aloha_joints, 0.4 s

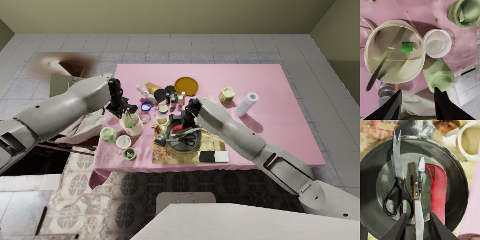R joints -29 -19 54 78 34 -29 72, 527 36 155, -4 28 -96, 98 17 1, 27. L joints 53 55 -76 -80 -18 6 80, 556 378 235, -17 9 -98, -92 34 19, 37. Torso joints -130. Base. Head 0 62. Camera 157 62 930, 46 -1 -89, -1 -100 1
[0.923, 0.962, -1.334, -1.405, -0.317, 0.102, 1.402, 0.41, -0.506, -0.328, 0.937, 1.366, 0.587, -0.512, 1.255, 0.30, -0.130, 0.000, 0.000, 0.000, 0.001, 1.088]

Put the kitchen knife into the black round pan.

[0.923, 0.962, -1.334, -1.405, -0.317, 0.102, 1.402, 0.41, -0.387, -0.519, 0.788, 1.506, 0.416, -0.346, 1.261, 0.31, -0.130, 0.000, 0.000, 0.000, 0.000, 1.088]
